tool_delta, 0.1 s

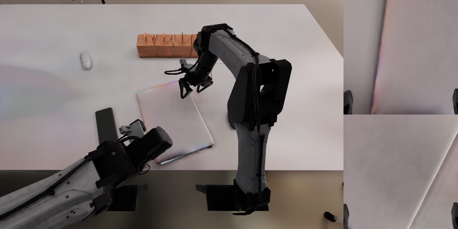R 87 503 345, -27 93 -23, 77 36 53, 98. L -66 502 115, 13 89 44, 82 -35 46, 98. Camera 583, 0 90 43, 100 0 0

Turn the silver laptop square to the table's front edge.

R488492501501503511500 L512506502502495509500
